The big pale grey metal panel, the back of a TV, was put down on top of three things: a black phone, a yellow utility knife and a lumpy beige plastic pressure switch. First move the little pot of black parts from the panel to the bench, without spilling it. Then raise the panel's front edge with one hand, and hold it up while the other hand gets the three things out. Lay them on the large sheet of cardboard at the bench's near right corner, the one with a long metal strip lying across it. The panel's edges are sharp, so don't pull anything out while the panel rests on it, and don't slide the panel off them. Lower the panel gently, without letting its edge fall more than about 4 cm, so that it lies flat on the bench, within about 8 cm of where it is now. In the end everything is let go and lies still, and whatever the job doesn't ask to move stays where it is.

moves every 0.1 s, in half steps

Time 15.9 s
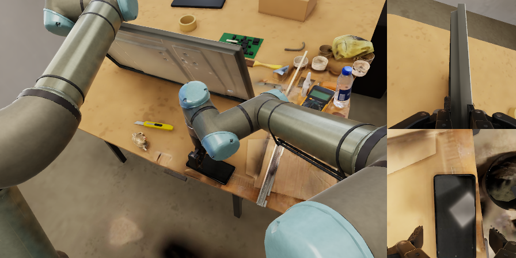C553 R482698361500600500444500417087 L395621461475582552546462581021

hold
hold
R501516498500498500500
R502532497500496500500
R503556495500494500500
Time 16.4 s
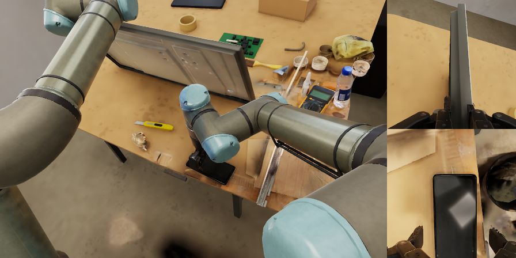C553 R482701361500600500445500417087 L395621461475582552546462581021

R501568494500492500500
R502570497
R501562498
R501544498
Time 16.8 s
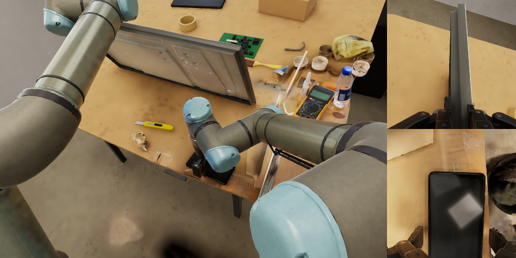C553 R482712361500600500447500415087 L395621461475582552546462581021

R501530498
R501510498500500500460
R500500500500500500460
R501496498500500500460
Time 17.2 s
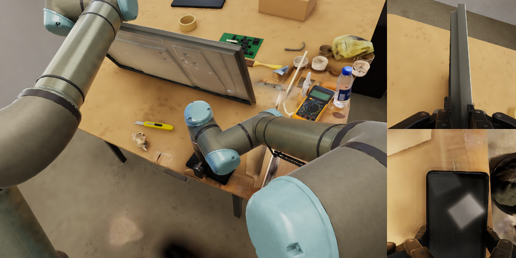C553 R482715361500600500447500415076 L395621461475582552546462581021

R500496500500500500460
R500496500500500500460
R500498500500500500460
hold
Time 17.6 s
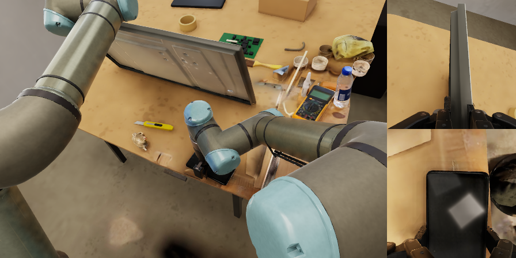C553 R482714360500600500447500415077 L395621461475582552546462581021

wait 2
R499474502
R499452502500498500490
R512410500500494500490
R524390498500492500490
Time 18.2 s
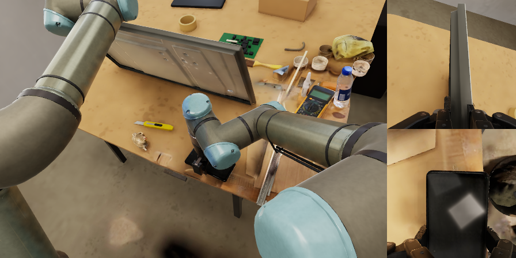C553 R483705360500600499449500414077 L395621461475582552546462581021

R578416490502490501490
R621464483500490500490
R656504475500490500490
R654506479500490500490
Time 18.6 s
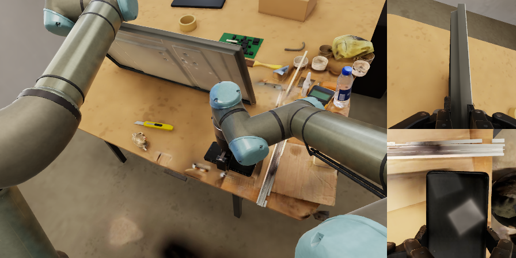C553 R504697357500600500455500411077 L395621461475582552546462581021

R654508479500490500490
R654508479500490500490
R652508478500490500490
R655508477500490500490
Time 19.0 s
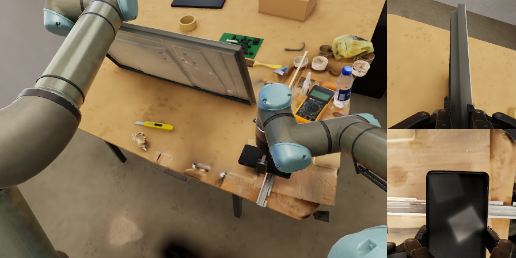C553 R532699353501600500460500408077 L395621461475582552546462581021

R652508478499490502490
R652508478499490502490
R625524480500492500490
R601540485500494500490
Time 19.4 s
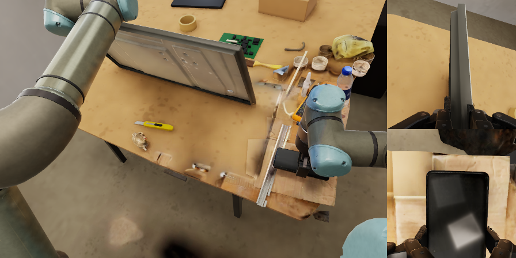C553 R557702350500600500466500406077 L395621461475582552546462581021

R553558492
R528566496
R501554498
R501538498
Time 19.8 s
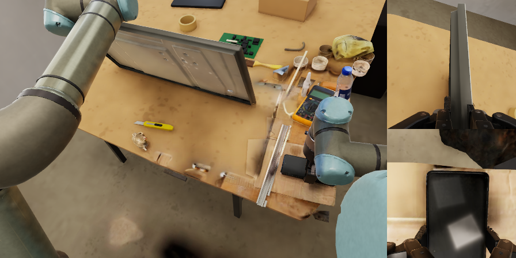C553 R562711349500600500466500406077 L395621461475582552546462581021

R498516499500500500514
R499508497500500500511
R499502497500500500511
R501500498500500500507
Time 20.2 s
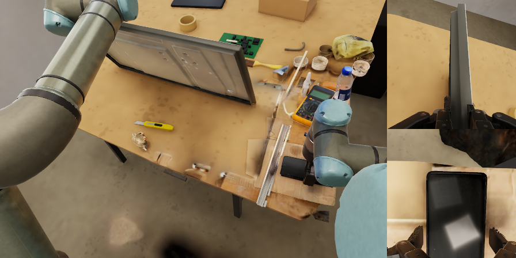C553 R562713349500600500466500406087 L395621461475582552546462581021

hold
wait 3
R499476497500502500500
R498450499501504503500
R478410506501508503489
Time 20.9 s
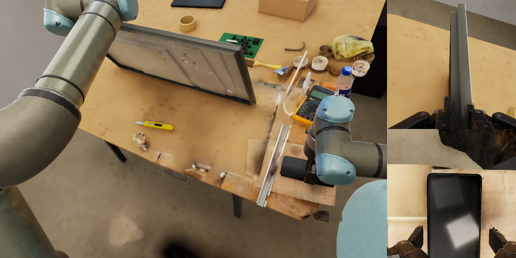C553 R562709349500600500465500406087 L395621461475582552546462581021

R457390514502512504489
R407416529503514502489
R374458537502514504500
R345496544501512503500
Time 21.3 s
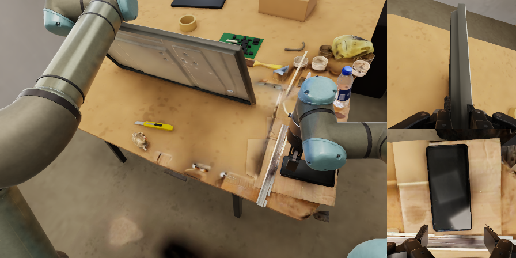C553 R545695354498600501457500410076 L395621461475582552546462581021

R346498545502512504500
R345500544502514504500
R348498546502514504500
R346500545501514503500
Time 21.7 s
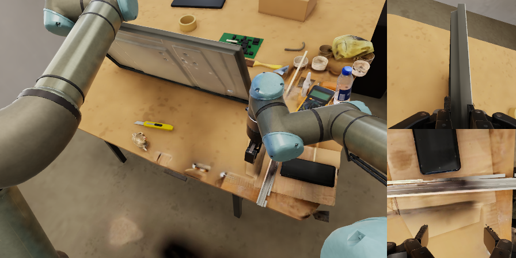C553 R518694362496600503450501414076 L395621461475582552546462581021

R346500542501512503500
R346500542502514504500
R347500543502514504500
R347502543502514504500
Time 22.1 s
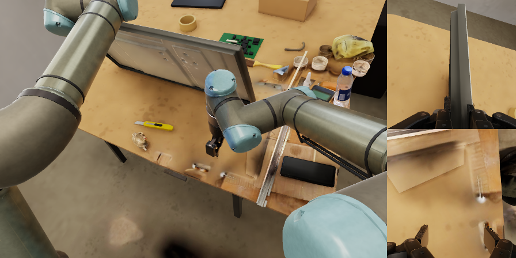C553 R494694369495600505443501418076 L395621461475582552546462581021

R346502542501514503500
R346502542501514503500
R346502542501514503500
R347502543501512503500
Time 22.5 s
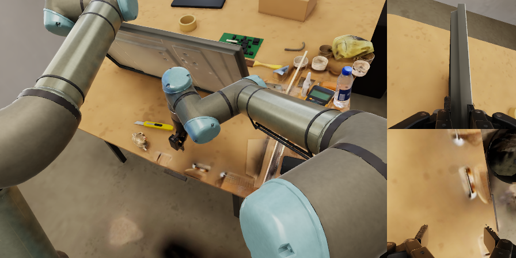C553 R463694378493600507436501423076 L395621461475582552546462581021

R347502543501512503500
R347502543501514503500
R346502542502514504500
R349506539502514504500
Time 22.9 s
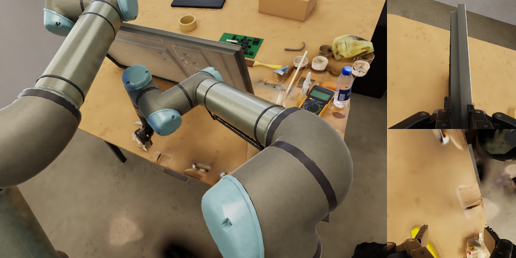C553 R439693385492599508430500428076 L395621461475582552546462581021

R354512540503512502500
R384516532502510501500
R411514525500508500500
R457512510
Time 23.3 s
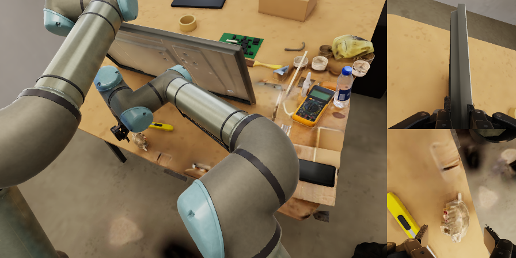C553 R417695391491599510426500433076 L395621461475582552546462581021

R480508502
R499504497
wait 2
R501522498
R502542497
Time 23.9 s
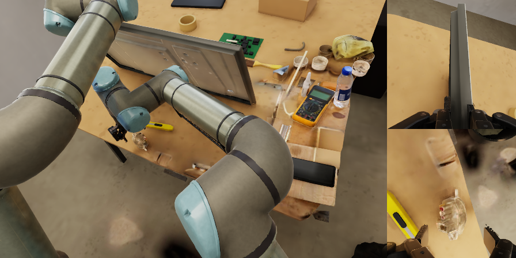C553 R414696392491599510425500434076 L395621461475582552546462581021

R502566497
R502574497500502500500
R501562498
R501544498
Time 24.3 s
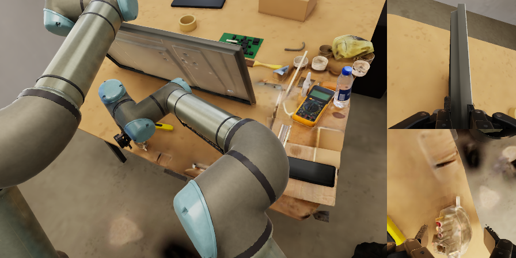C553 R415708391491599510424500434076 L395621461475582552546462581021

R500518500500500500460
R501508498500500500460
R500498500500500500460
R500496500500500500460
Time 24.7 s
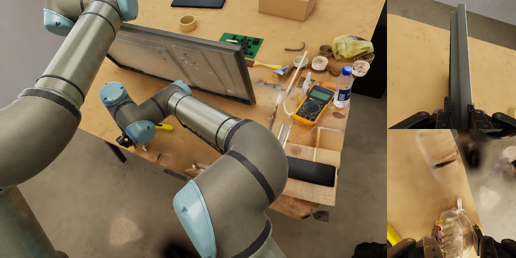C553 R415709391491599510424500434045 L395621461475582552546462581021

R498494499500500500460
R498496499500500500460
R498496499500500500460
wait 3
R500476500500498500490
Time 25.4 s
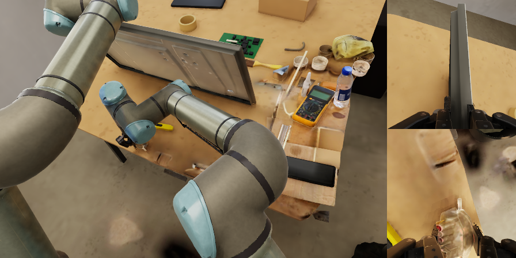C553 R415709391491599510424500434045 L395621461475582552546462581021

R500452500500496500490
R530428497500492500490
R561422491500490500490
R611446481500486500490
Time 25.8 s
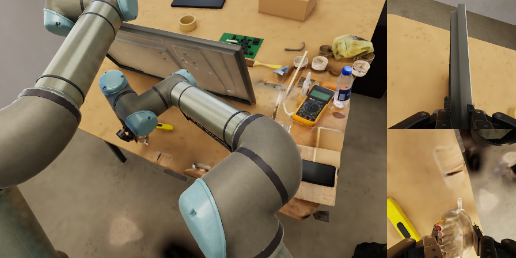C553 R422697390491599510428500431045 L395621461475582552546462581021

R634476477501486503490
R655498473499486502490
R654498474500486500490
R654496474500486500490
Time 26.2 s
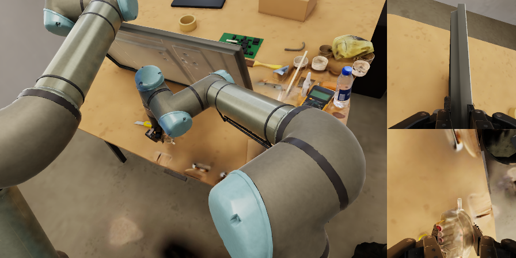C553 R448696385490599509434500425045 L395621461475582552546462581021

R652500473500486500490
R652498473499486502490
R654500474500486500490
R654498474502486501490
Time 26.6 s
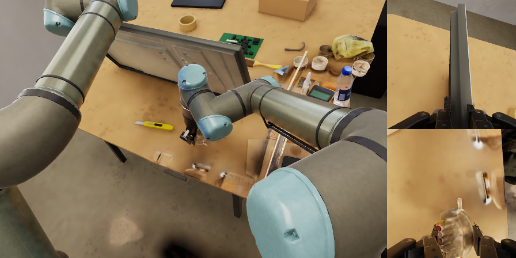C553 R473695381489599507440499420045 L395621461475582552546462581021

R654498474502486501490
R652498473500486500490
R652500473500486500490
R652500473500486500490
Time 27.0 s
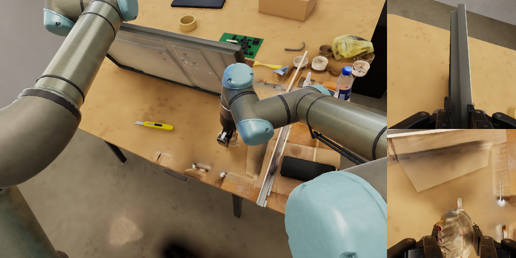C553 R504695376489599507449500414045 L395621461475582552546462581021

R652500473500486500490
R654498474500486500490
R655500473500486500490
R653500472499486502490
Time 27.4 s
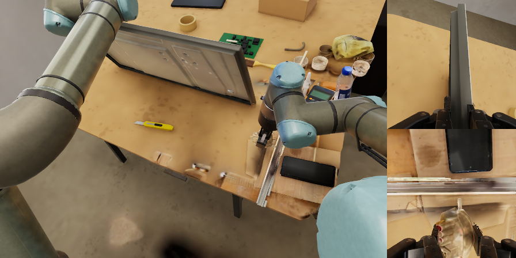C553 R528695372488599506455500410045 L395621461475582552546462581021

R653500472499486502490
R652500473500486500490
R651500472500486500490
R625518476500490500490
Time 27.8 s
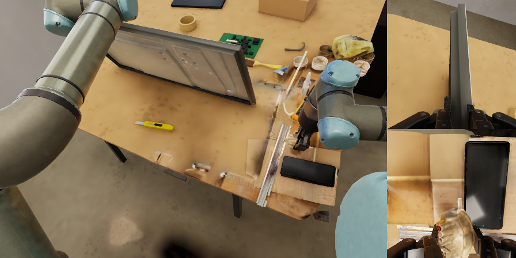C553 R556695367487599505463500407045 L395621461475582552546462581021

R602536481499492502490
R554558490
R528566496
R504554498
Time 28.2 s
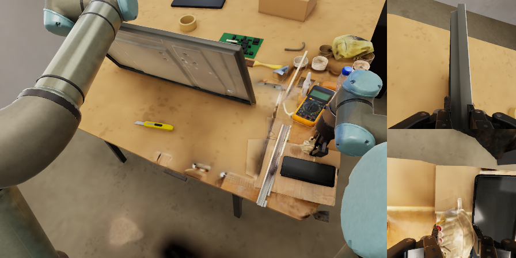C553 R569704365487599504467500406045 L395621461475582552546462581021

R502538497
R499516497500500500518
R499510497500500500518
R500502500500500500518
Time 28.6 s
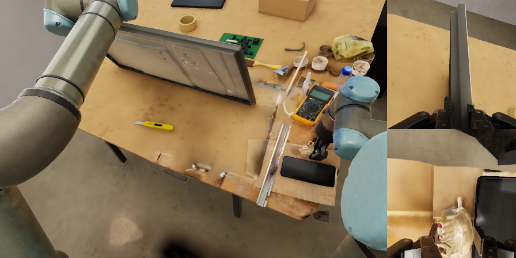C553 R569707365487599504467500406056 L395621461475582552546462581021

R500502500500500500512
hold
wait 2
R498476499 L502498504
R496450500 L502496508497500501490
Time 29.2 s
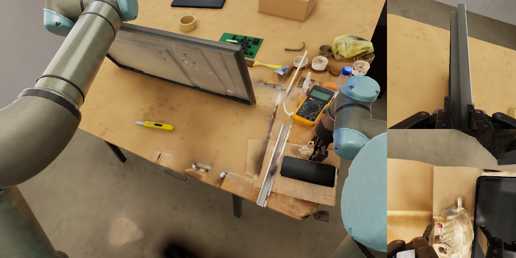C553 R569705364487599504467500406062 L395621461475582552546463581021

R454428508503498499486 L509492517494500503490
R413430514503496499486 L514490524493498505490
R368456520503494499487 L519486532491498507490
R355480522 L521486535490500506490
